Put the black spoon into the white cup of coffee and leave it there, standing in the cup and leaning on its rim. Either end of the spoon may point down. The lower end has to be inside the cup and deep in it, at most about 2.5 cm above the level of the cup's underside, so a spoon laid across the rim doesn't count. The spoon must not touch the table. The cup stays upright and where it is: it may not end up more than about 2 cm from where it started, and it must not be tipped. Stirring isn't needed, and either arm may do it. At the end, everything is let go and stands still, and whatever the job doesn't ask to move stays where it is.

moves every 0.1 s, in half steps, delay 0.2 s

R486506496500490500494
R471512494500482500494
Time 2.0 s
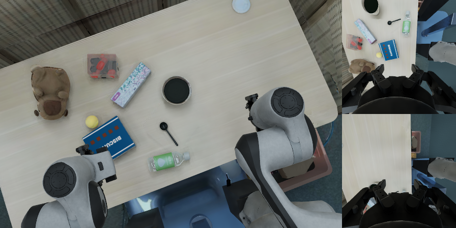C582 R561759282503600499530498405085e595673170 L437754245498600504533504406085e477674130

R446526488500468500490
R433536487500456500494
R418546485499446502490
R412552483501442503494
R410558482501440503490
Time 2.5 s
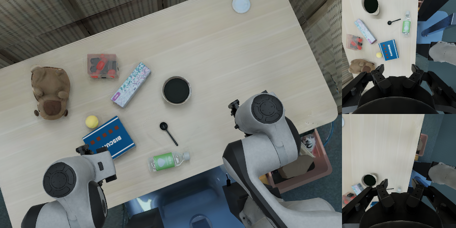C582 R550765280503600500556498417072e596671174 L437754245498600504533504406085e477674130

R413562482499438502494
R414564483499438502488
R415566486499440502493
R420570486499440502488
R422574485499438502494
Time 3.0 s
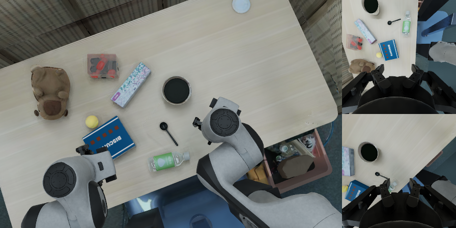C582 R527780275502600501592499462057e593667189 L437754245498600504533504406085e477674130

R426578487499438502490
R430582488499440502494
R438588490497440501490
R443590493500438500494
R456588494500444500500
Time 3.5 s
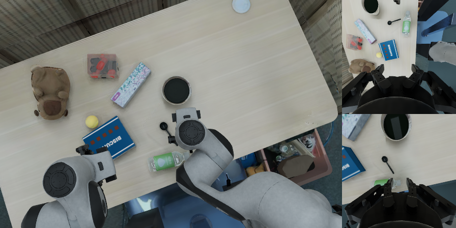C582 R510798270500600501599499513042e580665206 L437754245498600504533504406085e477674130

R465582495499450502500
R479570499499468502500
R485562502500484500500
R493544500500492500500
R496530500
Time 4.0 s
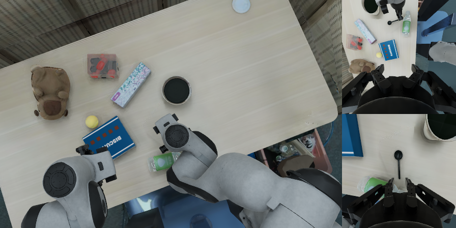C582 R500821268500600500582500557035e561671223 L437754245498600504533504406085e477674130

R497512501
R499504502
hold
hold
hold
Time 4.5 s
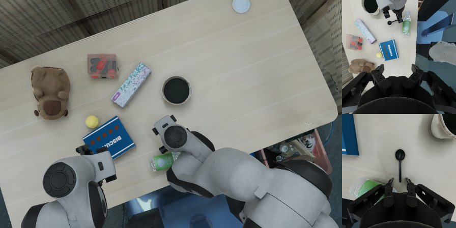C582 R499826268500600500581500559035e556674228 L437754245498600504533504406085e477674130

hold
R503508499
R503512499
R502510501
R499510502
R501512503
R500510500
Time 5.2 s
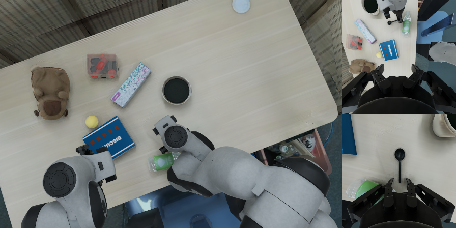C582 R499828268500600499581500559035e555675229 L437754245498600504533504406085e477674130

R499510502
R499506502
R499510502
R500510500
R499508502
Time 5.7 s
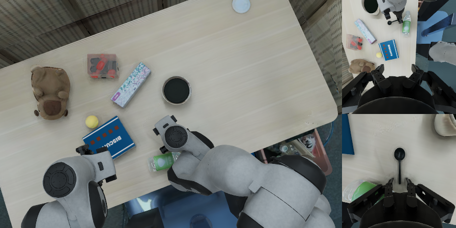C582 R500830268500600499581501559035e554676230 L437754245498600504533504406085e477674130

R499506502
R499508502
R497508501
R500500500
hold
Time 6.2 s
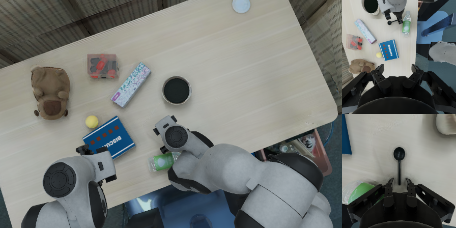C582 R500831268500600499581500559035e553677231 L437754245498600504533504406085e477674130

R500498500
hold
R500498500500500500482
R500496500500500500482
R501498498500500500469
R499498497500500500477
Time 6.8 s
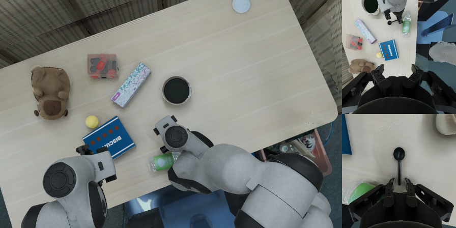C582 R500831269500600500581500559032e553677231 L437754245498600504533504406085e477674130

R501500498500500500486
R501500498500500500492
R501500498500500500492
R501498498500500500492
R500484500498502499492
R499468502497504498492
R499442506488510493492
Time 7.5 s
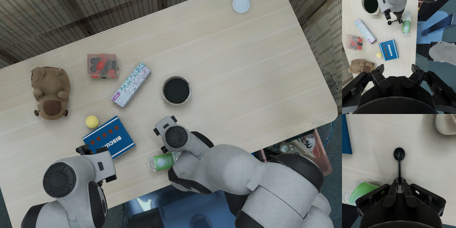C582 R500831268500600499581500559008e554676230 L437754245498600504533504406085e477674130

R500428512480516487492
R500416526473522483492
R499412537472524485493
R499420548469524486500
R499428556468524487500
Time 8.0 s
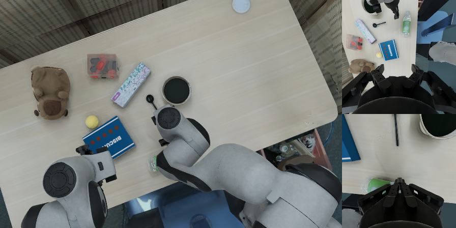C582 R500815271508598484589500546001e560672226 L437754245498600504533504406085e477674130

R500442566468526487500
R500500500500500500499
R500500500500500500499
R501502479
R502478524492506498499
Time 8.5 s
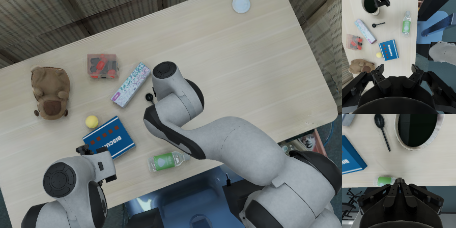C582 R501801284511592463595501532001e560675233 L437754245498600504533504406085e477674130

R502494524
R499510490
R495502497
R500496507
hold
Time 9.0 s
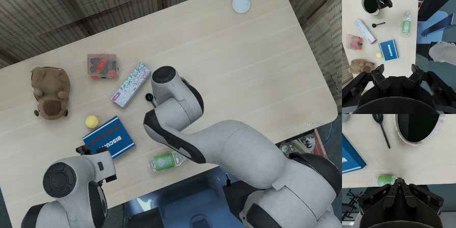C582 R501802280512592463595500531001e560674232 L437754245498600504533504406085e477674130

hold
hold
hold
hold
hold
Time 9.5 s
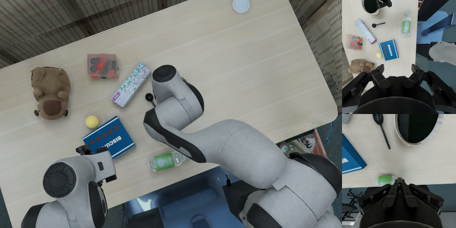C582 R501801281512592463595500530001e560674232 L437754245498600504533504406085e477674130

R491506511510496504514
R481512519517494506511
R466522533530490512523
R458526542538488514518
R449538556547486519521
R447550556550484521513
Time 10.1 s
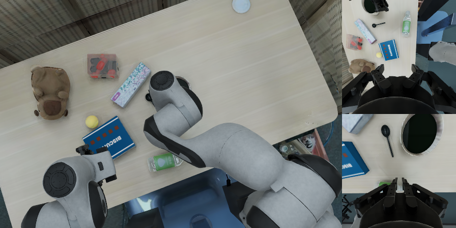C582 R497804285509596475594501535015e560674231 L437754245498600504533504406085e477674130

R455564550549484523511
R467570538545484523505
R483560525535488519500
R490548517529492518500
R496534507516496508500
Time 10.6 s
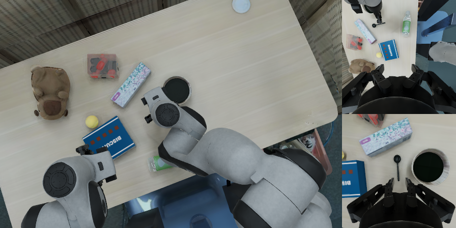C582 R485816298490598517587501549036e554678234 L437754245498600504533504406085e477674130

R496526502506498501500
R498512503
R498500508
hold
hold
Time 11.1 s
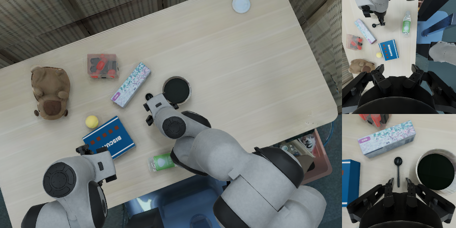C582 R483825300482594529585500552036e544683235 L437754245498600504533504406085e477674130

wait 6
R500502496
R502506489
R501510487
R501510487
R501512494
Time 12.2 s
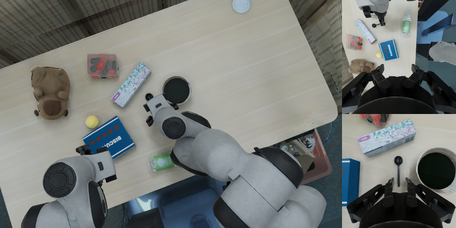C582 R483826299482594528585500552036e544683235 L437754245498600504533504406085e477674130

R500514496
R501514498
R500514500
R499510502
R498510503
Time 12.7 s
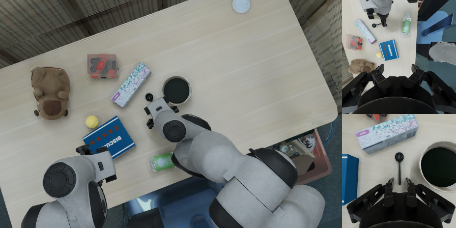C582 R484829297482594528585500552036e541685234 L437754245498600504533504406085e477674130

R497508501
R499510502
R499508502
R499510502
R500500500
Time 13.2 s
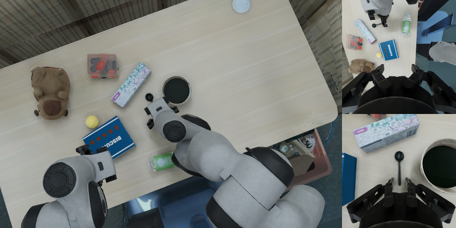C582 R484831297482594528585500552036e540686235 L437754245498600504533504406085e477674130

hold
hold
hold
R500500500500500500481
R500498500500500500481
R500500500500500500468
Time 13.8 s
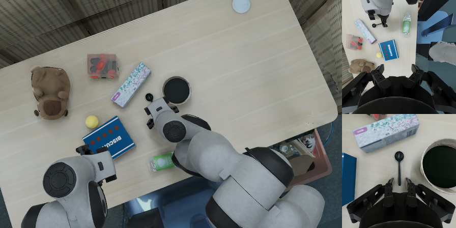C582 R484831297482594528585500552034e540686235 L437754245498600504533504406085e477674130

R499500497500500500476
R501500498500500500485
R502500501500500500493
R502500501500500500493
R502500501500500500493
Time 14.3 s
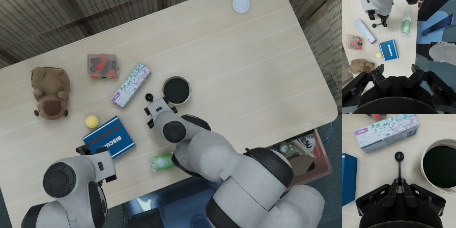C582 R484830297482594529585500552007e541685235 L437754245498600504533504406085e477674130

R502486501497500498493
R502472501495500497493
R505442503486500492493
R504424500480500487493
R514406504471498482493
R517402506467498482493
R529408506463498480493
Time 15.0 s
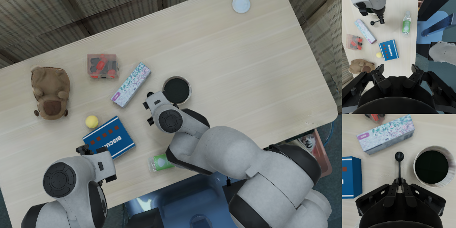C582 R486819298490598518586499552007e553679236 L437754245498600504533504406085e477674130

R541410513465498481493
R555426517466500479493
R561438519463500480493
R557462518467498482493
R549476523470498484493
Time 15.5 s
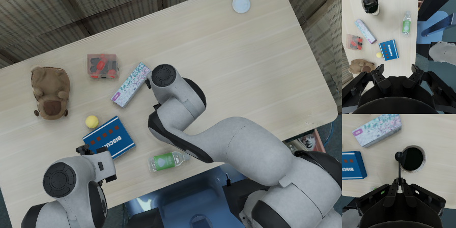C582 R496799301506599491585499552007e563674233 L437754245498600504533504406085e477674130

R536496515476500485493
R524504510480500487493
R509508505488498493493
R503506502491498495493
R496500500
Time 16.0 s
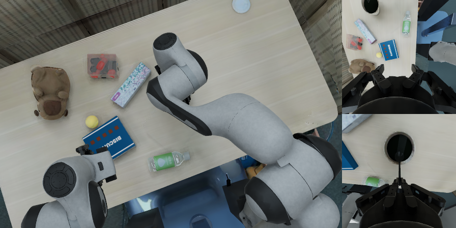C582 R510795305521592466585499552007e562679243 L437754245498600504533504406085e477674130

R494496499
R496496500
R497496498
R497496498
R497496498
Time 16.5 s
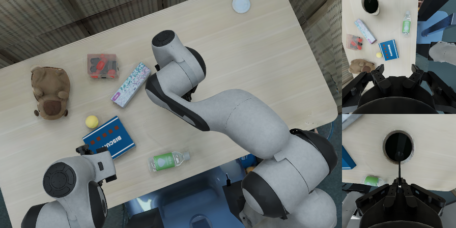C582 R510795305523590464585499553007e561681245 L437754245498600504533504406085e477674130

R497496498
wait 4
R499512502496500500493
R498524503492500498493
R494546510486500492493
R493556515483500490493
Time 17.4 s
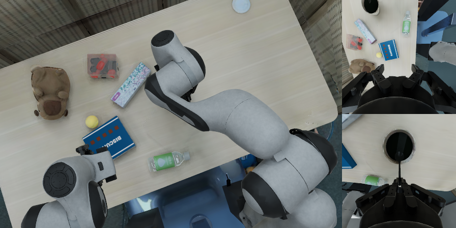C582 R510796305524590462585500553007e560682246 L437754245498600504533504406085e477674130

R492550516484500488493
R494540517487500490493
R496524510494500494493
R497520505
R502514501
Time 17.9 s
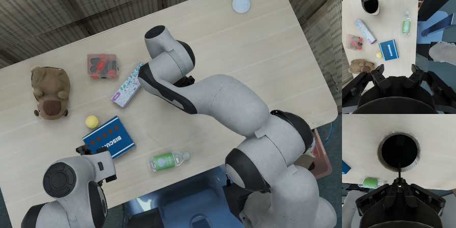C582 R508808307530582451585500552007e554694258 L437754245498600504533504406085e477674130

R502510501
R501508503
R501506503
R501502503
R501502503
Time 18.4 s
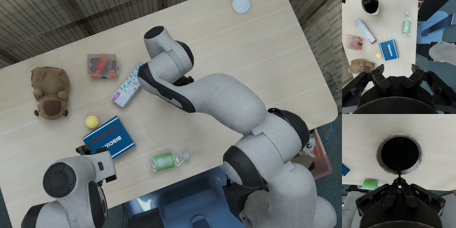C582 R508810307530582451585500552007e553696259 L437754245498600504533504406085e477674130

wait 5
R500500500500500500514
R502500501500500500511
R502498501500500500527
R500498500500500500519
R498488503500500500534
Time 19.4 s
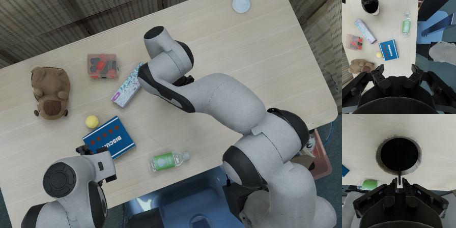C582 R508811308531582451585500552018e553696259 L437754245498600504533504406085e477674130

R497478505500500500527
R493452512498500499536
R489434514498500499528
R486422519499500502535
R487422518499500502527
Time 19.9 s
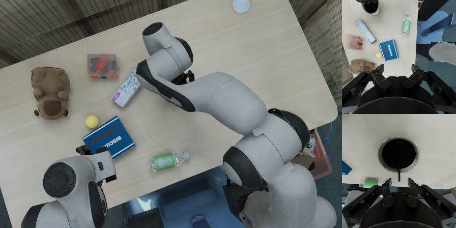C582 R507805310531582451585499552054e553696258 L437754245498600504533504406085e477674130

R493442512497500501518
R493462507498500499510
R496488502
hold
hold
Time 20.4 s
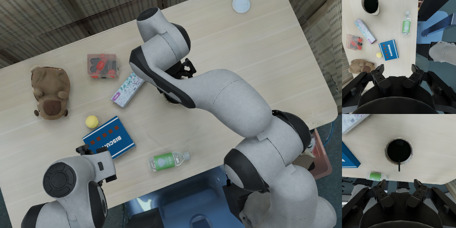C582 R505790313531582451585500553085e553694257 L437754245498600504533504406085e477674130

hold
hold
hold
hold
hold
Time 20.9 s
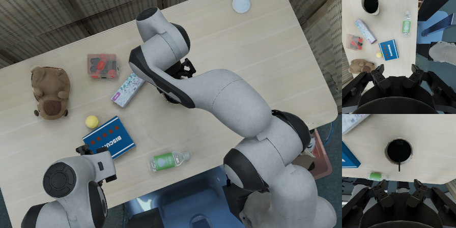C582 R505790313531581451585499553085e553695258 L437754245498600504533504406085e477674130

hold
hold
hold
hold
hold
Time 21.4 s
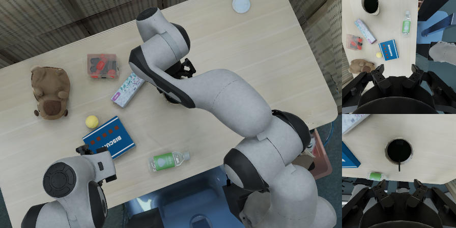C582 R505790313531581451585500553085e553695258 L437754245498600504533504406085e477674130

hold
hold
hold
hold
hold
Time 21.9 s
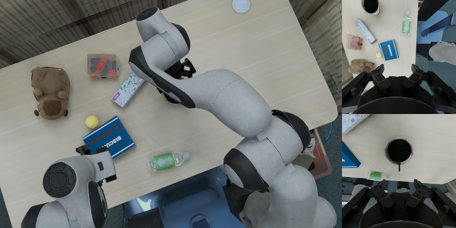C582 R505790313531581451585500553085e553695258 L437754245498600504533504406085e477674130

done
